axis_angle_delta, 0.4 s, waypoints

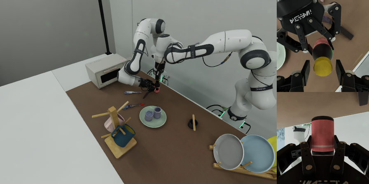R 328 -146 106, -74 54 -41, -59 -81 1, 50. L 326 -145 186, -1 -1 -100, -87 -49 1, 49. Camera 993 370 787, -49 -56 -66, -75 66 0

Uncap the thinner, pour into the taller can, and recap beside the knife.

right position: 0.0 0.0 0.0; rotation: -0.49 -0.38 0.78 0.1; gripper: 1.0
left position: 0.0 0.0 0.0; rotation: -0.13 0.77 0.62 0.1; gripper: 0.9
